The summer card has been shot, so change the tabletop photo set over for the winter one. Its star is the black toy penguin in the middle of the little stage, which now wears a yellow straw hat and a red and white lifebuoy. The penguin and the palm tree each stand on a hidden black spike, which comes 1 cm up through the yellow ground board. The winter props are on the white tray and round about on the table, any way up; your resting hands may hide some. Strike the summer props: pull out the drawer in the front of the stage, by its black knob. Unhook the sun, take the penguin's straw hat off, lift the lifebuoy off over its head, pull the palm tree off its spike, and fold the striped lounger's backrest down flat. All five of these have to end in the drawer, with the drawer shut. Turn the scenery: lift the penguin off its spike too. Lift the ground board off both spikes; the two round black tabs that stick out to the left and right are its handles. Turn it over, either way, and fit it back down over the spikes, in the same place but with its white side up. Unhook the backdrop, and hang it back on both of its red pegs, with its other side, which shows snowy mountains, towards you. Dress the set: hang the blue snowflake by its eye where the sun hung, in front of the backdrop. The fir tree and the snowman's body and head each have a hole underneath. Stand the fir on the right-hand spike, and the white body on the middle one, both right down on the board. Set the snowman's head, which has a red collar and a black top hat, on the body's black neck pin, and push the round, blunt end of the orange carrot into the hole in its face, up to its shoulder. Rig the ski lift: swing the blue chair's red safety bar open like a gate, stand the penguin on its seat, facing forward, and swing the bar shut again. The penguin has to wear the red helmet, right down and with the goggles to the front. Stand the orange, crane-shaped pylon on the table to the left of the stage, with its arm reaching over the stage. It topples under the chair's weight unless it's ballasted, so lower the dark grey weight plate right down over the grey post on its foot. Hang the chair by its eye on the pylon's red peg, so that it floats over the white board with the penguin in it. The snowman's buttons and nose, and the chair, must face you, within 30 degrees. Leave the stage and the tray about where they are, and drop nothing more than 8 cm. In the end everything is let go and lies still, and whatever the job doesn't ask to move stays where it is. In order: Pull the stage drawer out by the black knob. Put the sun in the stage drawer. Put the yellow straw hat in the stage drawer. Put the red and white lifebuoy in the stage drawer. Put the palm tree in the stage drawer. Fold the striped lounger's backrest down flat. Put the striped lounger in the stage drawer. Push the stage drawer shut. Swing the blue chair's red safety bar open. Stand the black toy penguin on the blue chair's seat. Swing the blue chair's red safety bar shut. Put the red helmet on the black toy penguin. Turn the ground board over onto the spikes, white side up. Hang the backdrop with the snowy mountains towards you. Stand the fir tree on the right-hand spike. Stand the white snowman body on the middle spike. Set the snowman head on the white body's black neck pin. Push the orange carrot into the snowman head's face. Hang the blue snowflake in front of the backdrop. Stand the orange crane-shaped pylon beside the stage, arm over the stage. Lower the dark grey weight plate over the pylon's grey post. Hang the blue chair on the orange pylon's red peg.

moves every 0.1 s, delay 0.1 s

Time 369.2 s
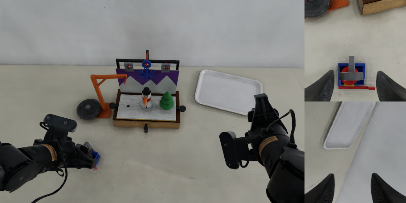C555 R566600311530557576472429564043 L451630304517586547594499467051

L497501502
L497500501
L497500501
L497500501500498500460
L497500501500498501460
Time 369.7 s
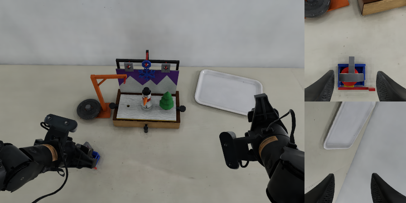C555 R566600311530557576472429564043 L451631305517586548594499467044

L498500501500499500463
L498500501500499500473
L499499500500500501473
L500500500500500501473
hold
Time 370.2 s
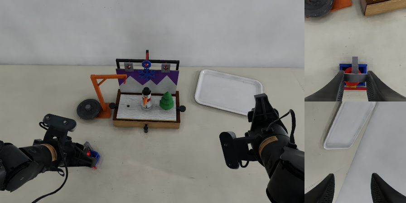C555 R566600311530557576472429564043 L450631305516586548595500469027

hold
hold
hold
L500491500
L500483500
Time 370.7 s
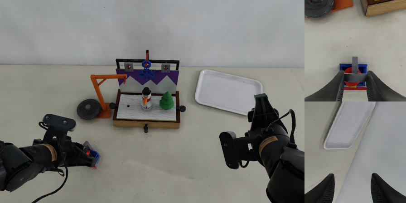C555 R566600311530557576472429564043 L450631305516586548595500469027

L503477503500499500490
L507471508502498498490
L518470519503496498490
L526472527503493497490
L522480522503494497490
